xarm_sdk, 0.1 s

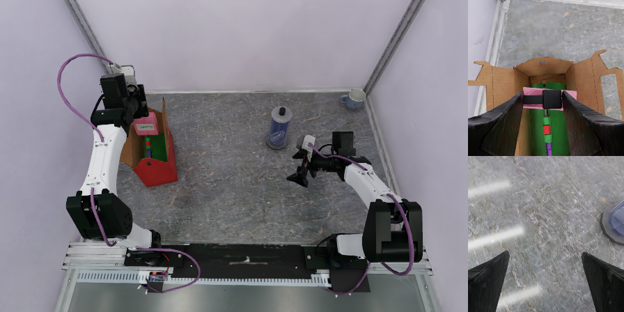R 283 -171 126, 28 86 -43, 95 -32 -1, 86. L 434 361 277, 82 16 -55, 16 -99 -6, 44. Camera -153 -5 970, 50 4 -87, 2 -100 -4
right.set_servo_cartesian([283.3, -171.4, 125.7, -178.4, -64.5, 70.1])
right.set_gripper_position(849)
left.set_servo_cartesian([434.3, 360.5, 276.6, -173.5, -56.2, 3.6])
left.set_gripper_position(430)

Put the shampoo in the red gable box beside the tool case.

right.set_servo_cartesian([283.4, -171.4, 125.9, -178.4, -64.4, 70.1])
right.set_gripper_position(850)
left.set_servo_cartesian([436.9, 362.3, 282.2, -179.7, -58.8, 12.3])
left.set_gripper_position(184)
